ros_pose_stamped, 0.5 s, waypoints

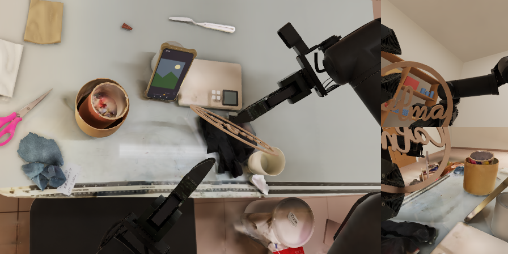R 285 -180 128, -44 74 -51, 25 -45 -86, 11. L 186 -52 252, 68 -53 50, 21 -51 -83, 32. Camera 150 200 866, 15 -34 -93, -5 -94 33
right_pose: {position: {x: 0.2847, y: -0.1803, z: 0.1276}, orientation: {x: -0.840, y: -0.224, z: 0.136, w: 0.475}}
right_gripper: {position: 0.0112}
left_pose: {position: {x: 0.1858, y: -0.0517, z: 0.2522}, orientation: {x: -0.278, y: 0.413, z: -0.824, w: 0.269}}
left_gripper: {position: 0.0318}

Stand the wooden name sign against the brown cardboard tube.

right_pose: {position: {x: 0.2864, y: -0.1793, z: 0.1295}, orientation: {x: -0.839, y: -0.227, z: 0.133, w: 0.477}}
right_gripper: {position: 0.0000}
left_pose: {position: {x: 0.2271, y: -0.0783, z: 0.2795}, orientation: {x: -0.276, y: 0.414, z: -0.826, w: 0.266}}
left_gripper: {position: 0.0309}
